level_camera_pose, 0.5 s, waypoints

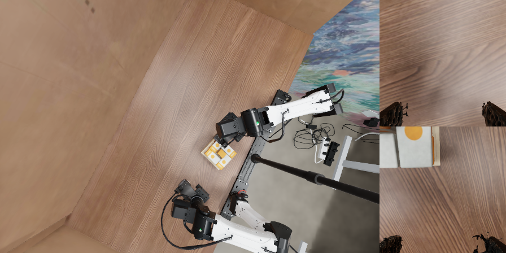R 181 767 42, -9 100 -5, -70 -2 71, 61. L 19 801 -256, -9 99 9, 71 0 70, 61. Camera 964, 0 100 7, 100 0 0
R545692261491600495430498571061 L505700186491599509571500570061

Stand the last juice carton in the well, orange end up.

R548694264494600494429500570062 L505700186491599509571500570062
